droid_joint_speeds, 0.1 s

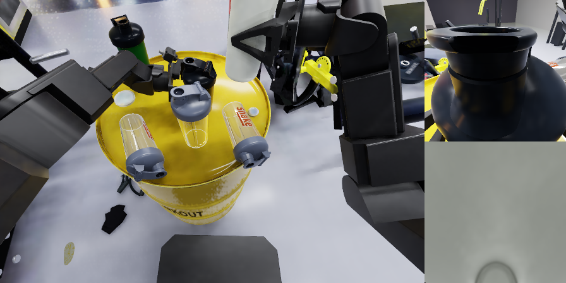R joints -35 14 15 -101 -63 35 65, 561 -19 315, 31 93 -21, 95 -31 0, 72. L joints 56 -20 -54 35 4 -71 41, 655 76 98, 4 -98 -17, -100 -4 -1, 93. Torso joints 20. Base. Camera 218 29 501, 51 2 -86, 2 -100 -1

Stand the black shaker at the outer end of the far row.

[0.00, 0.00, 0.00, 0.00, 0.00, 0.00, 0.00, 0.33, 0.00, 0.01, 0.00, -0.02, 0.01, -0.01, -0.24, 0.15, 0.000, 0.000, 0.000, 0.00]
